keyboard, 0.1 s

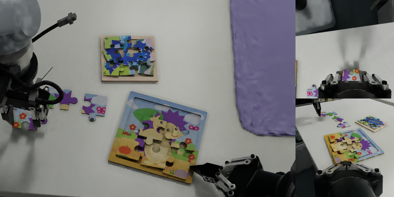R 171 838 382, -69 57 45, 55 0 84, 0. L -122 818 440, 0 100 4, -99 -1 17, 40. Camera 851, 9 85 52, 99 -11 0

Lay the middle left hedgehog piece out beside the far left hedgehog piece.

L> a3 f3 s1 x7
